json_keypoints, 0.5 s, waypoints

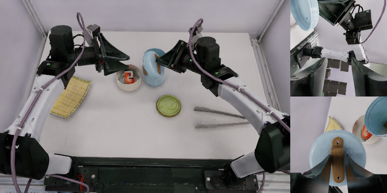R 368 -32 271, 64 70 -31, 26 -58 -78, 21. L 300 94 357, 34 -92 -18, 2 -18 98, 40. Camera -175 13 945, 50 2 -87, 2 -100 0
{"right": {"points": [290.8, -115.8, 308.0, 362.6, -19.8, 286.6, 373.0, -43.2, 255.1]}, "left": {"points": [258.4, 204.9, 378.7, 300.5, 88.9, 386.9, 299.2, 99.7, 328.0]}}

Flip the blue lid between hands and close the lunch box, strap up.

{"right": {"points": [327.2, -108.8, 311.4, 400.4, -31.9, 254.5, 408.5, -48.3, 246.3]}, "left": {"points": [259.3, 205.0, 376.9, 301.5, 89.0, 385.2, 300.2, 99.9, 326.0]}}
